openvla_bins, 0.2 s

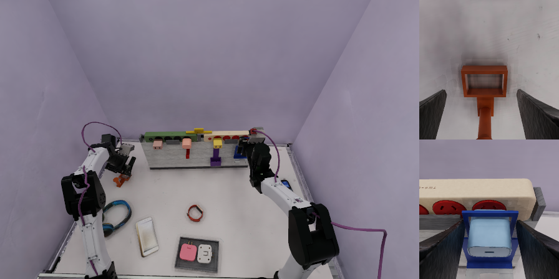R 175 7 859, -6 -70 71, 100 -2 7, 56. L -471 179 974, 5 43 90, 96 24 -17, 80. Camera 880, 3 -69 -72

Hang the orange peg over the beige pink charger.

128 128 128 128 128 128 46 128 128 128 128 128 128 234
